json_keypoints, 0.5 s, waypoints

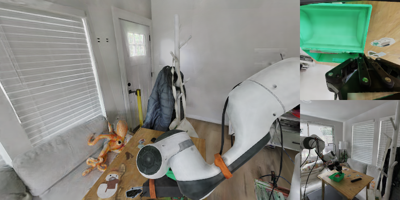R 521 92 54, 17 -58 -80, 91 41 -9, 3. Camera 321 491 578, 50 -79 -36, -86 -51 -6
{"arm": {"points": [500.5, 161.6, 150.2, 510.7, 87.7, 55.5, 531.9, 97.2, 53.2]}}

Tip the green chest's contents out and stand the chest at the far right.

{"arm": {"points": [530.0, 169.8, 188.3, 542.7, 97.6, 92.8, 561.0, 105.9, 91.1]}}
